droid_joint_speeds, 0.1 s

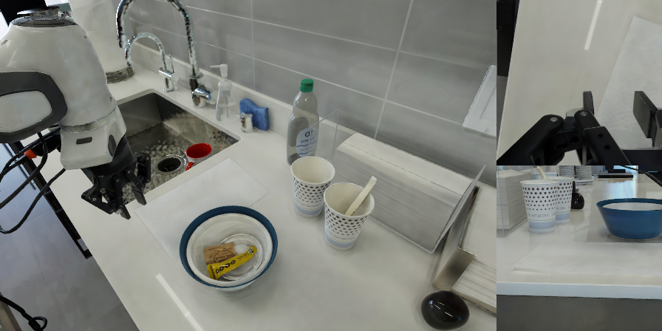R joints -20 -18 21 -164 12 149 72, 362 -10 81, 3 0 -100, 99 16 3, 39. Camera 215 -464 505, 57 53 -63, 65 -76 -4

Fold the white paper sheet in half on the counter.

[-0.20, 0.30, 0.06, 0.05, -0.22, 0.18, 0.64, 0.55]
